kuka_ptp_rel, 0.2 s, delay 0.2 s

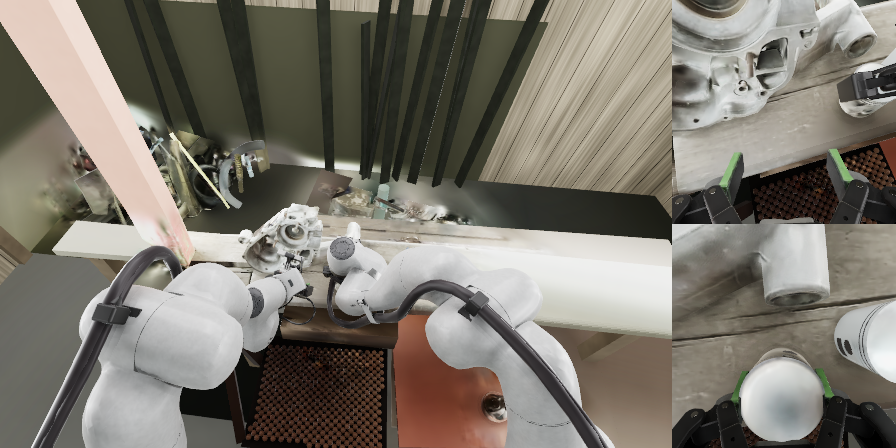R joints 32 37 0 -106 -28 154 67, 597 1 47, 31 -6 -95, -17 -99 0, 67. L joints -24 15 6 -152 4 208 -2, 540 167 121, 62 -21 -76, -32 -95 0, 85. Camera -44 59 1086, 66 -2 -75, -2 -100 2

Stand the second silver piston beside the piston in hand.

R: PTP_REL {A1 0.21, A2 0.14, A3 -0.08, A4 0.27, A5 -0.04, A6 -0.51, A7 0.50}
R: GRIP(84.9)
L: GRIP(84.5)
